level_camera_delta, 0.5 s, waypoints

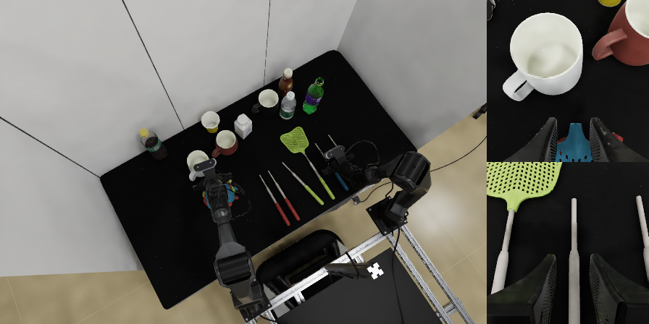R 325 1328 421, -35 72 60, 86 0 50, 26. L -138 1229 317, -18 86 48, 93 0 35, 25. Camera 1362, -1 96 29, 100 1 0

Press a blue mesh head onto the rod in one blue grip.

R500508502499500499501 L500505504499501500501
